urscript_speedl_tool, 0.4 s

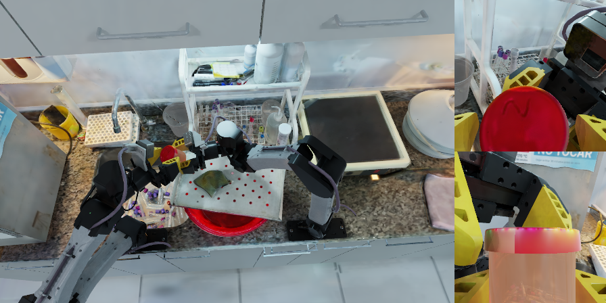R -174 731 383, -97 0 -22, -22 -9 97, 50. L -190 701 374, 61 22 76, 79 -28 -55, 72. Camera 967, -2 88 48, 100 2 0

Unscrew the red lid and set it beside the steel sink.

speedl(in_tool([0.000, 0.003, 0.002, -0.01, 0.00, 0.00]), a=5) # right
rq_move(175) # right
speedl(in_tool([-0.001, 0.000, 0.001, 0.02, -0.36, -0.04]), a=5) # left
rq_move(60) # left
